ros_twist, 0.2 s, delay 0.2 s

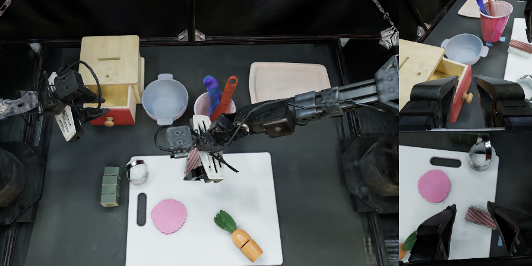R 10 23 88, -11 57 -81, 98 18 -1, 51. L 143 210 143, 34 -73 -60, -93 -35 -10, 19. Camera -279 8 909, 41 -2 -91, -3 -100 1

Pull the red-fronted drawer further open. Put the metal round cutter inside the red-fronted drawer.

right_twist: {linear: {x: 0.025, y: 0.123, z: 0.005}, angular: {x: 0.16, y: 0.00, z: 0.29}}
right_gripper: {position: 0.045}
left_twist: {linear: {x: 0.051, y: 0.012, z: -0.028}, angular: {x: 0.15, y: 0.18, z: -0.24}}
left_gripper: {position: 0.006}
